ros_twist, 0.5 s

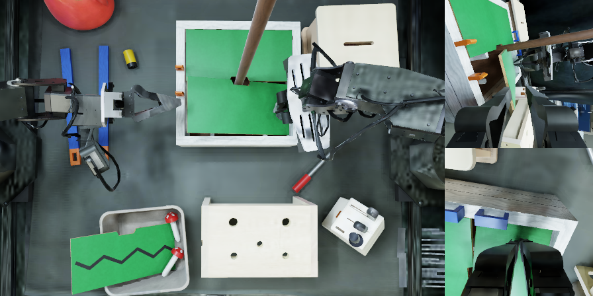R 84 -120 107, -1 17 -99, -99 -16 -2, 0. L 88 70 172, -1 -96 -29, -18 -28 94, 18. Camera -2 3 701, 3 -3 -100, 0 -100 3

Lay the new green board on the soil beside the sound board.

right_twist: {linear: {x: 0.001, y: 0.000, z: 0.029}, angular: {x: -0.01, y: -0.01, z: -0.01}}
right_gripper: {position: 0.000}
left_twist: {linear: {x: -0.065, y: -0.006, z: 0.015}, angular: {x: -0.07, y: -0.56, z: -0.44}}
left_gripper: {position: 0.019}
